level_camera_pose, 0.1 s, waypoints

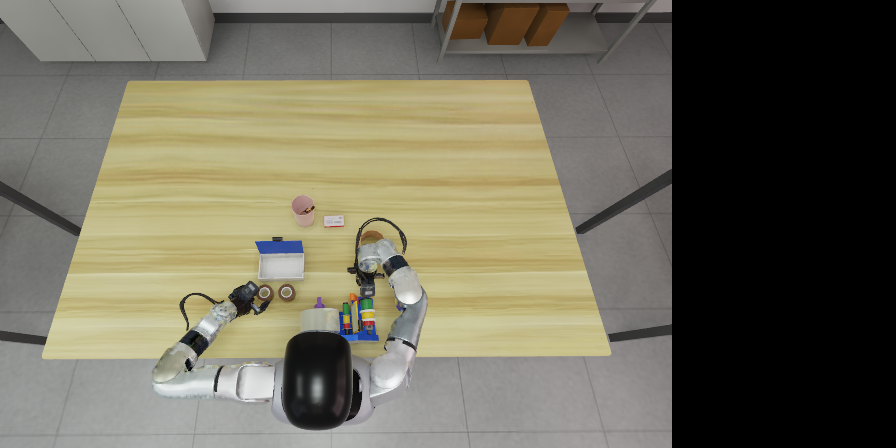R 89 1034 256, 0 98 -19, 100 1 7, 20. L -228 1044 224, 41 76 50, -77 -1 64, 69. Camera 1101, 0 92 40, 100 0 0
R522759314500598481600501507020 L443761306541576550423499564069

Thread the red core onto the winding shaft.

R522762314501598481600500505000 L443761306542576549423500564069
